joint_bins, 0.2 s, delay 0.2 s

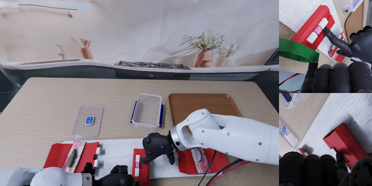R joints -32 -34 0 -108 -96 -34 -17, 342 -75 86, 8 -14 -99, -5 -99 13, 92, tips -45 -95 208, -35 -213 200, -10 -146 111, 0 -145 100, 18 -139 91. L joints 34 -23 20 -133 113 -2 -1, 237 46 111, 26 -9 -96, 9 -99 12, 75, tips -12 97 212, -4 192 207, -2 137 116, 12 137 103, 26 136 94. Camera 84 -9 698, 69 0 -72, -1 -100 0

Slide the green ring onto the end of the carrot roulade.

128 128 128 128 128 128 128 255 128 128 128 128 128 128 128 128 128 128 128 128 128 128 128 138 109 137 135 164 127 103 161 128 128 128 128 128 128 128 128 128 128 128 128 128 128 128
